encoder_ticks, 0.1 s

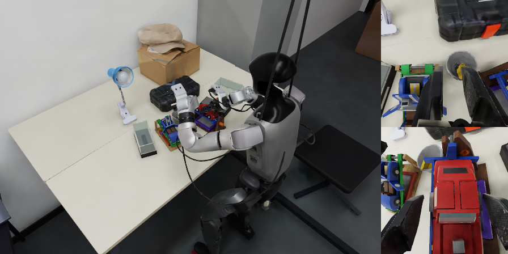R joints -35 -20 17 -23 96 45 -70, 328 -32 90, 70 32 -64, 5 -91 -41, 70. L joints -65 38 -26 5 -92 62 49, 410 81 125, 72 -21 -66, -28 -96 0, 21. Camera -321 718 961, 50 -50 -71, -70 -71 0
1654,1824,2246,1789,3141,2560,1251,70,1308,2477,1749,2106,1002,2756,2608,21

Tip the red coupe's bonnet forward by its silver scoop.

1661,1824,2248,1775,3135,2558,1246,71,1308,2477,1749,2106,1002,2756,2608,21
